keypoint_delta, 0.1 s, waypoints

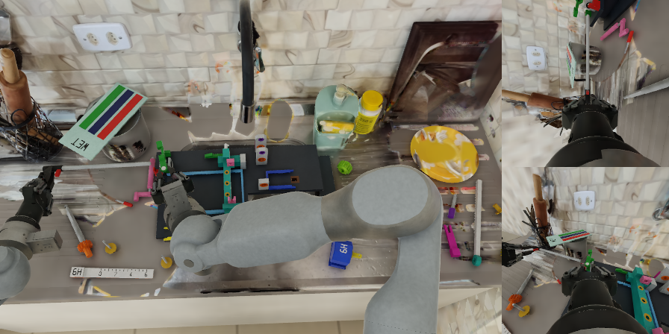R -209 823 445, -37 49 79, 91 1 42, 18. L -496 853 453, -6 35 93, 3 94 -35, 16. Camera 952, 0 88 48, 100 0 0

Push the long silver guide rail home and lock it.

R500500500516499508484499493 L500499500500486506501515495
